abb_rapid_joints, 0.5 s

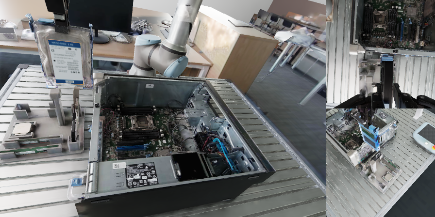R joints 38 -99 94 -87 -92 35, 363 -268 364, -1 -4 -100, 100 5 -1, 22. Camera 774 -177 505, -70 31 -64, 22 95 22
MoveAbsJ [37.8,-98.8,93.8,-87.0,-92.3,35.0], vmax, fine, tool0;
g_MoveTo 21.8;

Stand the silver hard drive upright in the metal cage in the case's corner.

MoveAbsJ [63.8,-94.0,89.4,-86.4,-93.7,62.5], vmax, fine, tool0;
g_MoveTo 4.8;
